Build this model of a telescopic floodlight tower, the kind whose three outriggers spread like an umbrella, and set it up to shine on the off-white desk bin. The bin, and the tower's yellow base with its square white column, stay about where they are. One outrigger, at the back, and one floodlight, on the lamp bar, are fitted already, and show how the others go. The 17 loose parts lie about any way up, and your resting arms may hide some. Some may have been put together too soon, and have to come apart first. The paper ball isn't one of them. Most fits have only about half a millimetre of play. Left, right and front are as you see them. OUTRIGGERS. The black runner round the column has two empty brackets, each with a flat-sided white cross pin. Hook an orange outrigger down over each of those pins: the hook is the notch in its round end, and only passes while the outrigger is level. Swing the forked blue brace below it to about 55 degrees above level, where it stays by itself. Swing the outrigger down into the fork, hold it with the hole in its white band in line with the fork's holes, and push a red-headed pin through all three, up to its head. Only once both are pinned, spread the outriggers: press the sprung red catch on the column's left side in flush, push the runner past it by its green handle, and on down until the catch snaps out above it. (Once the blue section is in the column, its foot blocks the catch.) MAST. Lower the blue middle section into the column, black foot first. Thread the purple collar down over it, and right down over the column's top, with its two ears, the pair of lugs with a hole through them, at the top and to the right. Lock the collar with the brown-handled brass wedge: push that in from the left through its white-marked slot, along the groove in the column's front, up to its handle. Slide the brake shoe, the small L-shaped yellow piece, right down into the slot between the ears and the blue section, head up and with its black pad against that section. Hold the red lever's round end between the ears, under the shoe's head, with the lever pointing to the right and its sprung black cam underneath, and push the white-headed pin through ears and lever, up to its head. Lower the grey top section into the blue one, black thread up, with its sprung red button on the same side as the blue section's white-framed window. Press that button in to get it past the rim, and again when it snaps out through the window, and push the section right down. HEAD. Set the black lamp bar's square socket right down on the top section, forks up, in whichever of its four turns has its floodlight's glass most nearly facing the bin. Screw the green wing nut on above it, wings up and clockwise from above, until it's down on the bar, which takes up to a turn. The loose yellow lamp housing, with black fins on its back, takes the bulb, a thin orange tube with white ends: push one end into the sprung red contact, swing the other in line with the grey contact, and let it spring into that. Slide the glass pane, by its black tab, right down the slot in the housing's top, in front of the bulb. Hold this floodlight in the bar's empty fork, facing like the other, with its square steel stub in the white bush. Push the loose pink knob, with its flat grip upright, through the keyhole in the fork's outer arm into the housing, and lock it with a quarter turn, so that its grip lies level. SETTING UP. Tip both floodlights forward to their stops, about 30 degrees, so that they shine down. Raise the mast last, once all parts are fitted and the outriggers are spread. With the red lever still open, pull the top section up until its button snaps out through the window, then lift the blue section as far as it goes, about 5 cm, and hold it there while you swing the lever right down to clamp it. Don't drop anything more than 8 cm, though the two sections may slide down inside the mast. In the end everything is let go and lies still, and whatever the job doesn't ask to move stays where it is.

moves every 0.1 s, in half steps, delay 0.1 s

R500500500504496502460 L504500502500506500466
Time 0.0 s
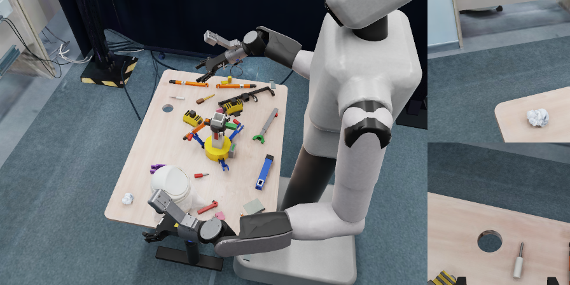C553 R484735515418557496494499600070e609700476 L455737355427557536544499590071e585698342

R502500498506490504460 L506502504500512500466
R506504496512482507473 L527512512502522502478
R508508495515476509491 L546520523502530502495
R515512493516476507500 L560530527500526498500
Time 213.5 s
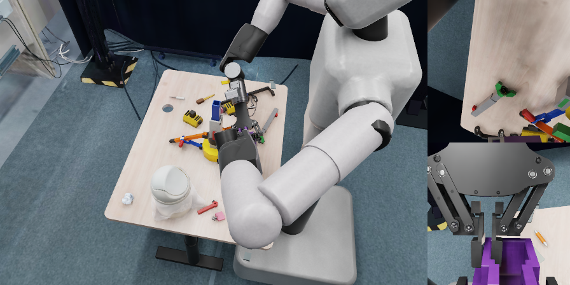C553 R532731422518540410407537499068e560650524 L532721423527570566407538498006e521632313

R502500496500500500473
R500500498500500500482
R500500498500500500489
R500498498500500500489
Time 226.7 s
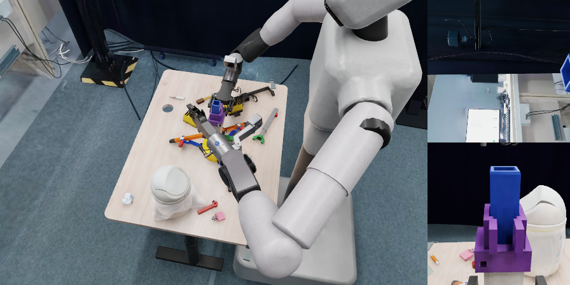C553 R507733462471510405404501529031e576668523 L483694431447501585507600502018e533653308

R511518541513506493487e525488516
R505518540511508493500e523490514
R504524554515512491500
R509534569521514488500
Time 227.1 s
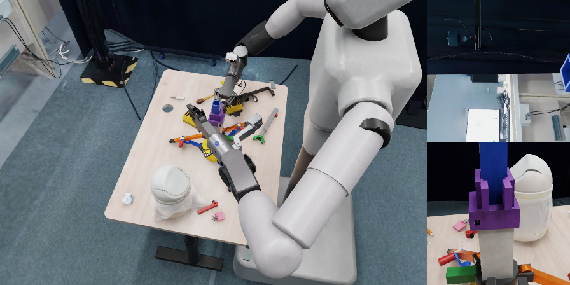C553 R508737471467520408406503534019e580664526 L483694431447501585507600502018e533653308

R505532569521514488500
R503532566521512490500
R501530562519512489500
R499530562519512489500
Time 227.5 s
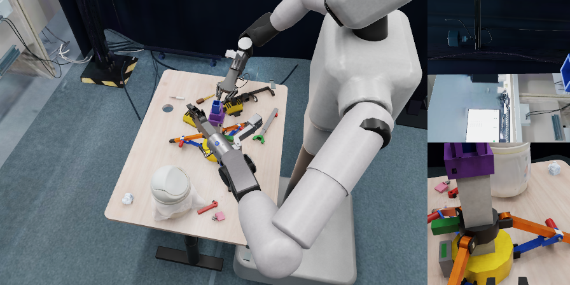C553 R509745486461537416411505544019e584659530 L483694431447501585507600502018e533653308

R499534566521514490500
R498530560519512489500
R498530560521512488500
R493532564523516488500
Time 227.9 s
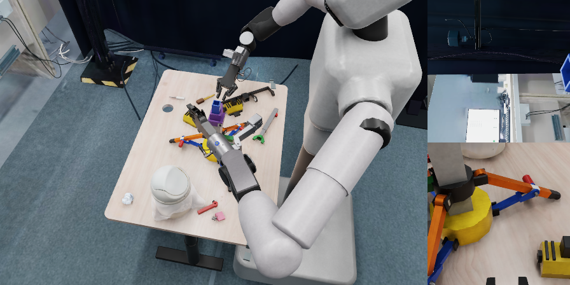C553 R508752498457553427415505553019e585657531 L483694431447501585507600502018e533653308

R496522550517512491500e514494505
R494524548519512489500e512494505
R490532557525516488500
R493518540517510491500
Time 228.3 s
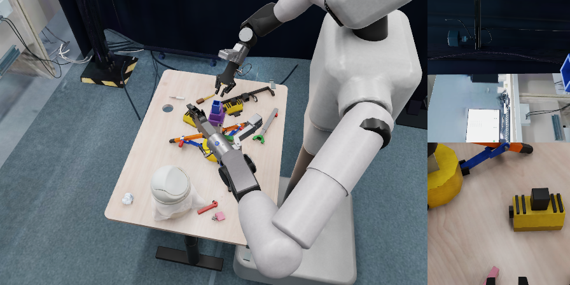C553 R506758510455567441422503562019e587654532 L483694431447501585507600502018e533653308

R493516536517510491500
R493524544523514488500
R494516532517510491500
R494512524515510493500
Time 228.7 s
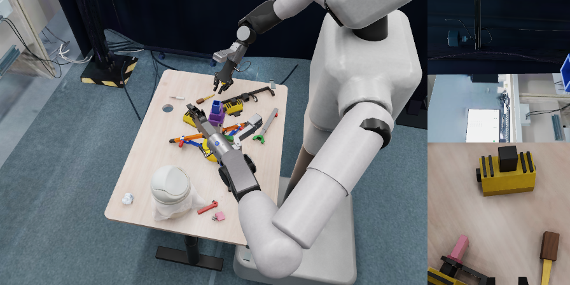C553 R505762517456577453427499568019e587652533 L483694431447501585507600502018e533653308

R496516526517512491500
R496512522515510491500
R497508514510506495500
R497506512510506495500
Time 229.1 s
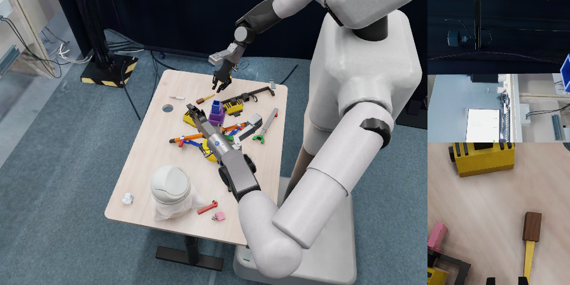C553 R503765521457583465432496573019e586651534 L483694431447501585507600502018e533653308

R499508514513508491500
R497506512515508491500
R497506510515508493500
R500504504508504497500
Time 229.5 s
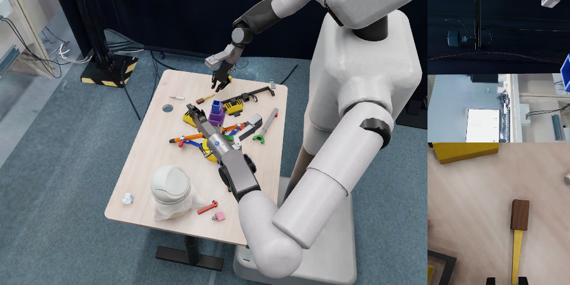C553 R503766524460589477437492577019e586650534 L483694431447501585507600502018e533653308

R502504506515508493500
R501506512525516486500
R498502500515508491500
R497498492
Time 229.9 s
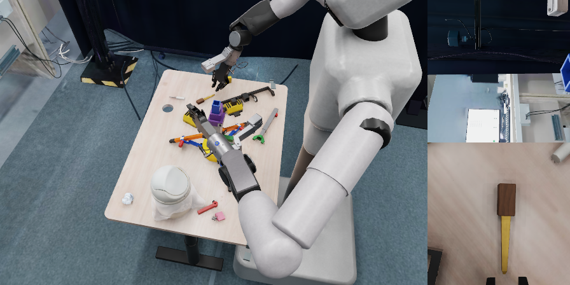C553 R502767526465593490441486580019e585650534 L483694431447501585507600502018e533653308

hold
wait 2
R488510493494500496500
R473518486489500489500
R461522483489500489500
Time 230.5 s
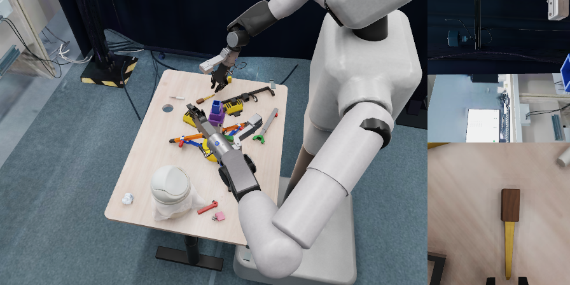C553 R501769525469594486440492580019e581652532 L483694431447501585507600502018e533653308

R463522487491502491500
R473520490492502493500
R480518493
R486518495498500498500
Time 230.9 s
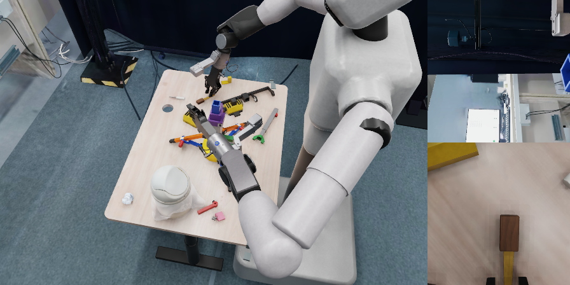C553 R495773522473594481441499581019e573657528 L483694431447501585507600502018e533653308

R492518493
R496512496
R498512496
R498514498
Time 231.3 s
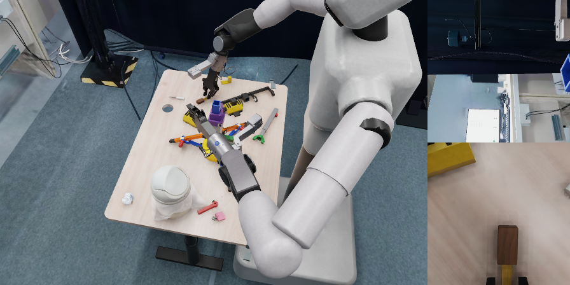C553 R493775522474595481441500580019e570659526 L483694431447501585507600502018e533653308

R498518496
R498514496
R500510498498502500491
R502508498498502500491
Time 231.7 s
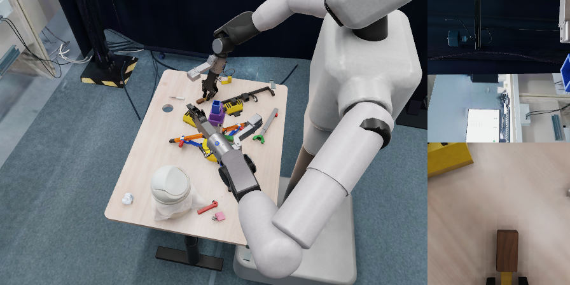C553 R493778521474594480441500581016e569660524 L483694431447501585507600502018e533653308

R502506500500500498484
R500502498500500500488
R500502500500500500492
R500502500500500500492
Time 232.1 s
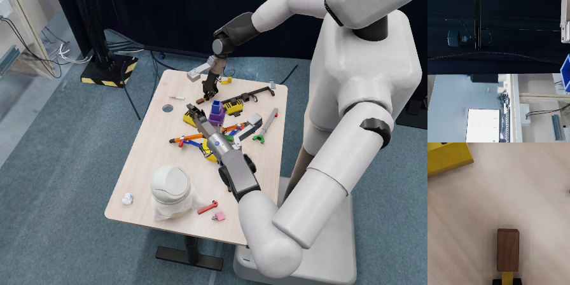C553 R493778521474595480441501581009e569660524 L483694431447501585507600502018e533653308

R500500500500500500492
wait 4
R500482500 L502502500498504496512
R500464500 L506504498494508494512
R504454496492500497492 L506508494489516489508
R509452491484498493492 L512514495487522485500
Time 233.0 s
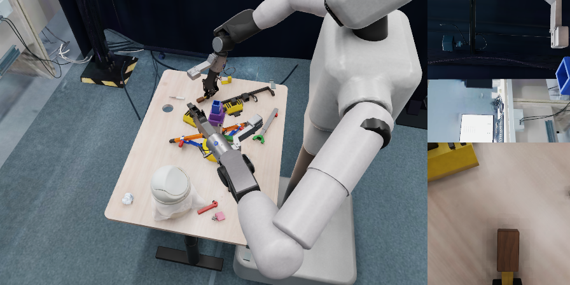C553 R494773520476594478440504580009e571658526 L485695432454508588513599498029e533651307

R522456476481496491492 L513518493487522487500
R533460462481496491492 L515526491487520487500
R535468462483498491492 L513526491489514489500
R535468460487498491492 L517528491489514489500
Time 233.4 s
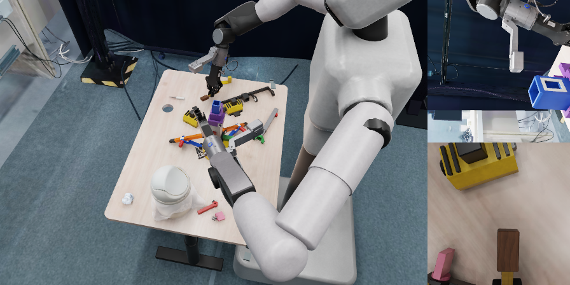C553 R500765513483592464439519577009e574653529 L489700431468519593521597487029e533647305

R539466457487498491492 L525534494489518489500
R540466453486496493492 L523536492489516489500
R541468457488498495492 L527540494489516489500
R542468453488498493492 L530542496489518487500
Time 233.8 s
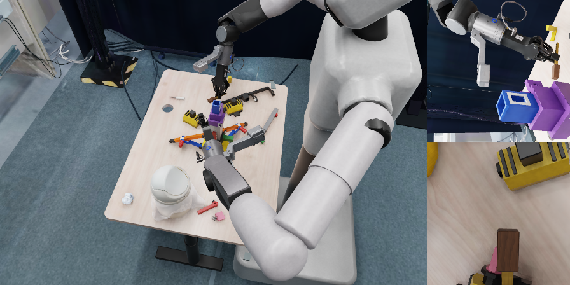C553 R509759503489589456439529573009e579650532 L495707430482528594527593477029e532646305

R541468455488498493492 L530542496489518489500
R538468451488498495492e533494508 L530542498489518489500
R540468451488498495492e533494508 L532546500487518487500e491516513
R542472451488498493492 L530544500489518489500e491518515
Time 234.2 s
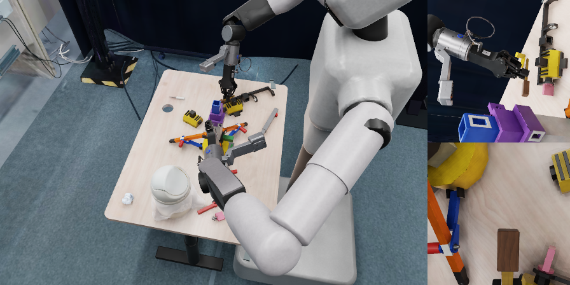C553 R517753493494586449439538570009e585647534 L502717429499538593532588465029e529647308

R544472451488498493492 L532542504491516487500
R542470449488498495492 L534546506489518487500
R540474451488498493492 L534544506489518487500
R540474451488498493492 L529542510489518489500
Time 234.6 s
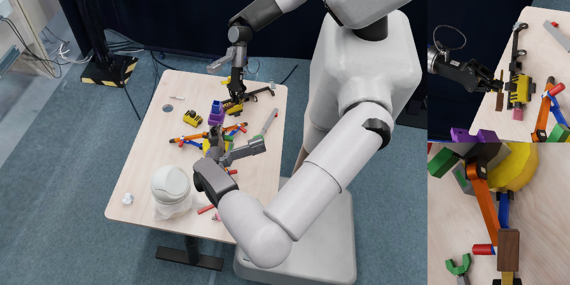C553 R526747483499581442440546565009e589645536 L509725431514543589535582455029e526650313

R540474447488498493492 L529540514489518489500
R540478449488498493492 L527536516489518489500
R540482447486496493492 L523532520489518489500
R540486447486496493492 L518528521489518489500
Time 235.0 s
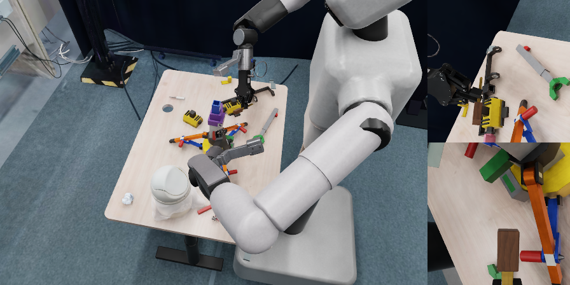C553 R534743472504576435441554559009e592644536 L515732434529548583535575444029e521653321

R538488449486498493492 L516524521489516489500
R525492466492498495492 L509518515492510493500
R518500473492498493492 L502508506e499510510
R514504473490498493492 L498504498e504508498
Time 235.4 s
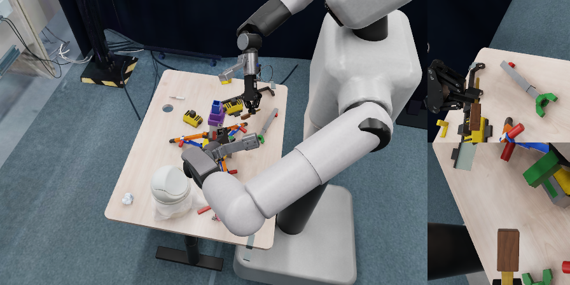C553 R539741464508570430442561554009e592645536 L518736437538550578534570438029e518655328

R514508473490498493492
R512506479492500495492e500520494
R509504483494500498492e502518496
R507504486494500498492
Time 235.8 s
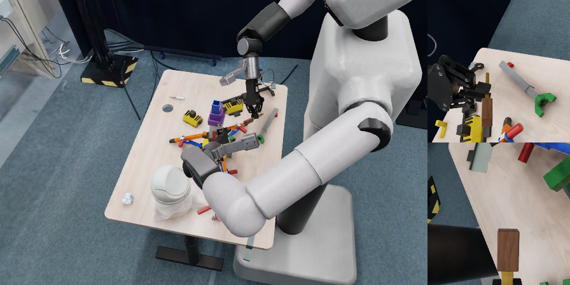C553 R542742459511566426444566550009e591648535 L518736437538550578535570438029e518656328

R505504486496498498492
R503504486496500498492
R505502486494500496492
R505502492
